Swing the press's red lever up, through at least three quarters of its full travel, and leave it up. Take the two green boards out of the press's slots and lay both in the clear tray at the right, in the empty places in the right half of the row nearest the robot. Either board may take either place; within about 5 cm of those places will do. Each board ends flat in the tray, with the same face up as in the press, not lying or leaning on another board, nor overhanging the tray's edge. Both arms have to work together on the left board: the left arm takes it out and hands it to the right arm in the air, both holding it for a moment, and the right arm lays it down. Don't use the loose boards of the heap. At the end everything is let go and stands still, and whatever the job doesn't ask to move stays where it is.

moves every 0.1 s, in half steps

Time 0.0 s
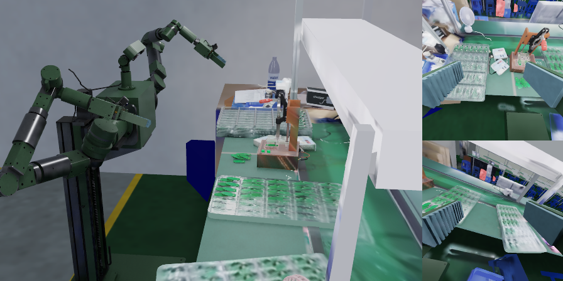C520 R454609584594533492503468405086e368630523 L516609815577563493493498400086e416591885

L512510481500508496492
L526518463497516492492
L542534436493528489479
L554546414492536483481
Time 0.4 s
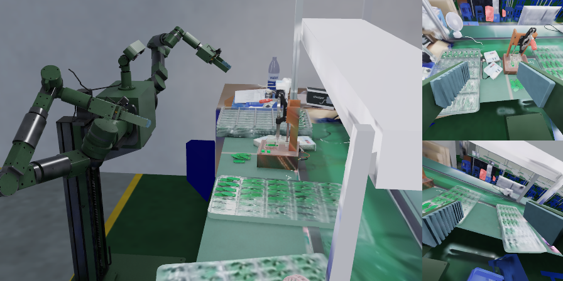C520 R454609584594533492503468405086e368630523 L522615805580557480477497403065e426598889

L559552406492540483474
L561554405492542483479
L561554405492542483474
L561556405492540485479
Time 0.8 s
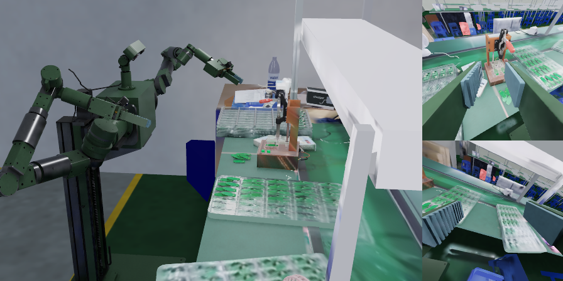C520 R454609584594533492503468405086e368630523 L534624786577546455451497413032e442610892

L557556410492538485477
L556558414493538487482e560488482
L542546437495528490485
L530534459497518494491
